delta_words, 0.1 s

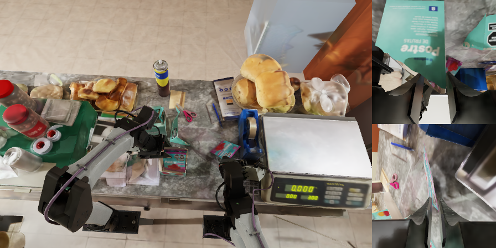R 177 826 235, 26 54 80, 36 71 -60, 10. L -60 788 253, 35 94 -2, 7 0 100, 33. Camera 894, 1 90 43, 100 -1 0

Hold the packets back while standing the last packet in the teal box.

R left 4 up 10 away 6 cw 1 tipleft 1 close 10 L right 0 close 1
